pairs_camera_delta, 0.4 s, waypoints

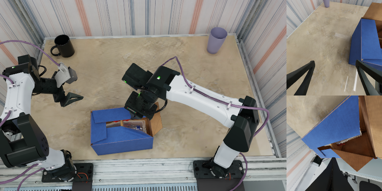R -39 78 794, -40 55 73, 85 53 7, 0. L -262 -28 859, 71 5 71, 39 80 -45, 91. Camera 936, -1 -50 -87

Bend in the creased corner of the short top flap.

R: position x=+79 y=+7 z=-27 rotation rx=+8.1 ry=-3.7 rz=-16.1 | L: position x=+0 y=+0 z=+0 rotation rx=-0.1 ry=+0.0 rz=+0.0 grip=+1
